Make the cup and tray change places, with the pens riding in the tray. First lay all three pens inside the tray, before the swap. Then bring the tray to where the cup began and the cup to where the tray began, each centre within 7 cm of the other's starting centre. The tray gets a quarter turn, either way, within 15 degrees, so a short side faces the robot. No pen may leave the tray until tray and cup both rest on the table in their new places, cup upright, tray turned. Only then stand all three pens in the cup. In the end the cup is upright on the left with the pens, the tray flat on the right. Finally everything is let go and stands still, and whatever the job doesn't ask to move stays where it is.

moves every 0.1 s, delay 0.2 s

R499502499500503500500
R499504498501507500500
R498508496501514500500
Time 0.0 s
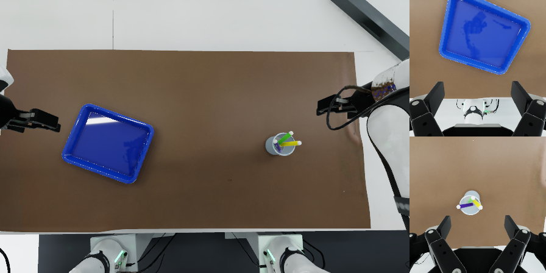C584 R593639277498600496599501489088e595579161 L397630265501599486600500501087e393580157

R496512494502520500500
R494517491503528500492
R493519487504534501492
R491520482505538501488
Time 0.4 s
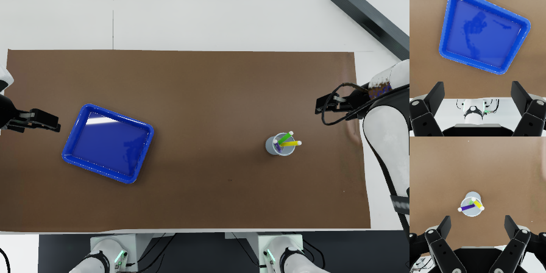C584 R593641278498600496597501476088e595579161 L397630265501599486600500501087e393580157

R490520479505540502495
R489520477505541503491
R489520477505541504495
R490520477505541505491
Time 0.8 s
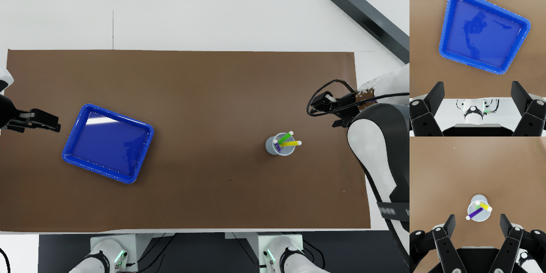C584 R592648276499600500581501442075e595578157 L397630265501599486600500501087e393580157

R490520478505542505500
R490520478505542506491
R490520479505542506500
R490520479505541507492
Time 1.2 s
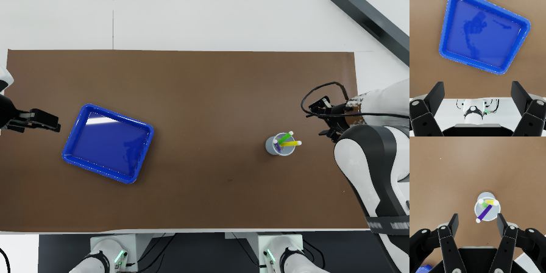C584 R590655273498600504551505414066e595576150 L397630265501599486600500501087e393580157

R490520479505541507500
R491520479504542507492
R491519479504542508495
R491518480504540508492
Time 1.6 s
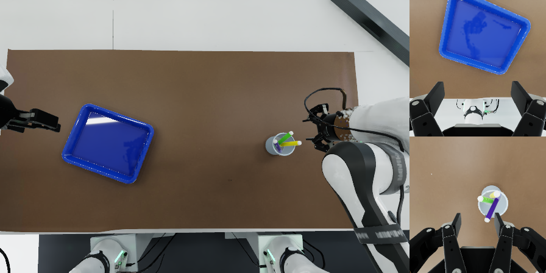C584 R587662269496600509512509401058e594576145 L397630265501599486600500501087e393580157

R492516481504538508500
R493513482504533507494
R494511484503530507500
R495507486503524506500
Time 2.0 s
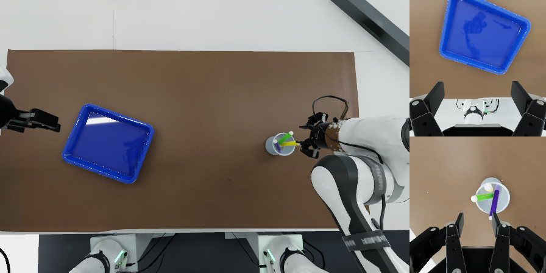C584 R585669266494599513472511405050e594576141 L397630265501599486600500501087e393580157

R496504488503519505500
R496501490503514504500
R496499491503511503500
R496498491502509503500
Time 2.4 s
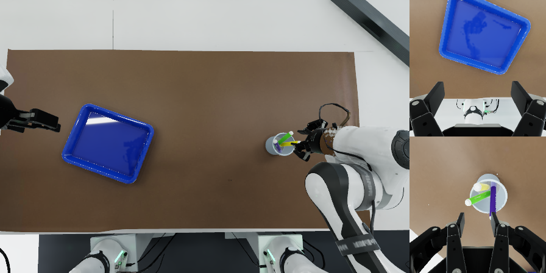C584 R584673264493599515451510414047e593575138 L397630265501599486600500501087e393580157

R497498492502508503500
R497497493502506502500
R498496494503505502500
R497495494503503502500
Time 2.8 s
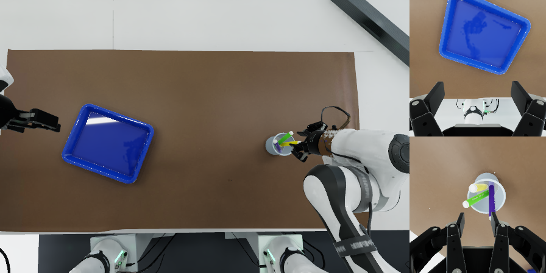C584 R584674263493599516444509417047e593575137 L397630265501599486600500501087e393580157

R497495494503503502500
R497494493502502501500
R498495494
R499496495
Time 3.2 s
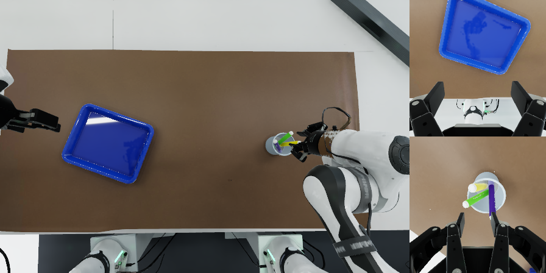C584 R584675263492598517443509419047e592575137 L397630265501599486600500501087e393580157

R499498497
hold
hold
R500502502
